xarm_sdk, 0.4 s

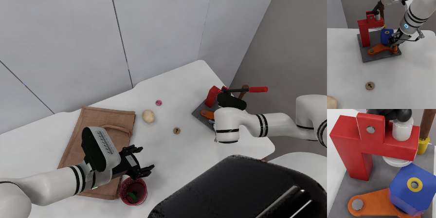R 297 -307 52, 27 -41 -87, -83 -55 0, 14. L 264 49 232, 9 -70 -71, -99 -12 0, 58. Camera 103 65 776, 45 -23 -86, -46 -89 0
right.set_servo_cartesian([297.1, -307.5, 52.3, 179.8, -29.6, -56.3])
right.set_gripper_position(204)
left.set_servo_cartesian([263.5, 49.0, 231.9, -180.0, -44.9, -82.9])
left.set_gripper_position(830)

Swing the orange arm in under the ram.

right.set_servo_cartesian([306.5, -341.7, 52.7, 180.0, -38.2, -37.3])
right.set_gripper_position(94)
left.set_servo_cartesian([263.6, 49.0, 231.9, -180.1, -45.0, -82.8])
left.set_gripper_position(850)
